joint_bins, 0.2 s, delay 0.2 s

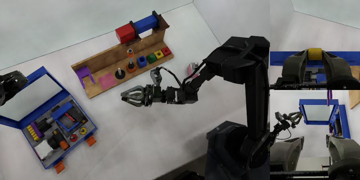R joints 11 36 49 -47 -87 94, 352 -51 150, 52 85 0, -3 2 -100, 45. L joints -7 13 7 19 32 -30, 541 266 252, 63 11 -77, 17 -98 0, 28. Camera 153 15 763, 31 -17 -94, -51 -86 -1

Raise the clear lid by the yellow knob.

128 128 128 128 128 128 165 129 131 125 127 128 130 0
